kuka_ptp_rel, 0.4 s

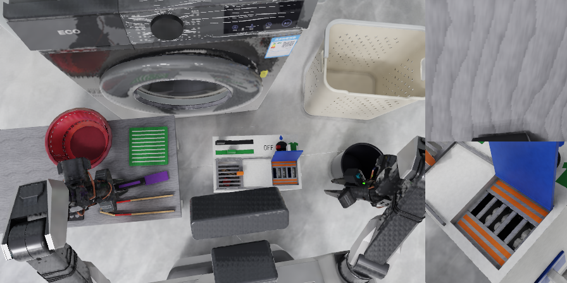R joints -31 108 -13 -19 44 -67, 178 -340 399, 19 49 -85, 61 -74 -29, 35. L joints 5 101 -31 -10 -28 -89, 267 284 416, 14 -41 -90, 99 8 12, 20. Camera 196 25 1400, 17 -2 -99, -14 -99 0

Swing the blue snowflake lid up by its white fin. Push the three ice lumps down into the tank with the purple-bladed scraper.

R: PTP_REL {A1 -0.18, A2 0.06, A3 0.02, A4 -0.23, A5 0.06, A6 -0.58}
R: GRIP(35.6)
L: PTP_REL {A1 -12.90, A2 -7.13, A3 -0.50, A4 1.69, A5 2.36, A6 11.57}
L: GRIP(0.0)
